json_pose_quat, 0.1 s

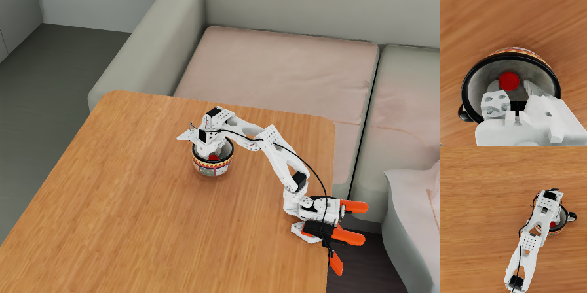R 250 -139 23, 10 -5 -99, 47 88 0, 37. Camera 36 740 868, 16 -73 -66, -98 -21 0
{"arm": {"position": [0.250, -0.139, 0.023], "rotation": [0.055, 0.242, 0.969, -0.015], "gripper": 0.037}}

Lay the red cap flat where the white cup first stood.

{"arm": {"gripper": 0.019}}
